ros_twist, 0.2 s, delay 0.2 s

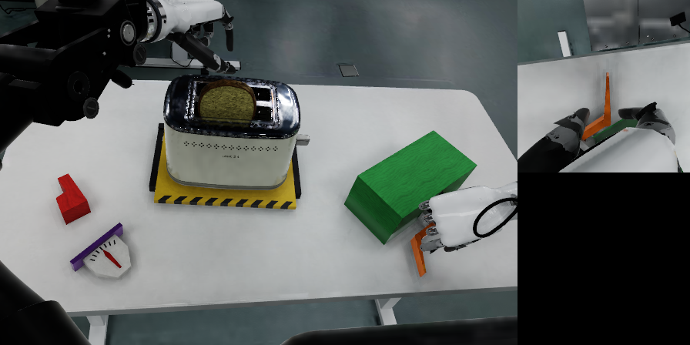R 318 -222 79, 5 -2 -100, 13 99 -1, 29, tips 21 129 184, 25 176 204, 3 129 154, -17 138 147, -37 148 142. L 538 137 287, 1 -65 -76, 100 -6 6, 44, tips -26 99 198, -30 175 207, -4 124 152, 14 136 145, 32 148 139. Camera -3 196 690, 62 -16 -77, -11 -99 12

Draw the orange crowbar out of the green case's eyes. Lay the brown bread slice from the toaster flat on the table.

right_twist: {linear: {x: 0.000, y: 0.006, z: -0.020}, angular: {x: 0.00, y: 0.00, z: 0.00}}
right_gripper: {position: 0.026}
right_thumb: {thumb_x: 0.000, thumb_y: 0.000, thumb_z: 0.000}
right_index: {index_x: 0.000, index_y: 0.000, index_z: 0.000}
right_middle: {middle_x: 0.000, middle_y: 0.000, middle_z: 0.000}
right_ring: {ring_x: 0.000, ring_y: 0.000, ring_z: 0.000}
right_little: {little_x: 0.000, little_y: 0.000, little_z: 0.000}
left_twist: {linear: {x: -0.010, y: -0.003, z: -0.018}, angular: {x: 0.00, y: 0.00, z: 0.00}}
left_gripper: {position: 0.041}
left_thumb: {thumb_x: 0.000, thumb_y: 0.000, thumb_z: 0.000}
left_index: {index_x: 0.000, index_y: 0.000, index_z: 0.000}
left_middle: {middle_x: 0.000, middle_y: 0.000, middle_z: 0.000}
left_ring: {ring_x: 0.000, ring_y: 0.000, ring_z: 0.000}
left_little: {little_x: 0.000, little_y: 0.000, little_z: 0.000}
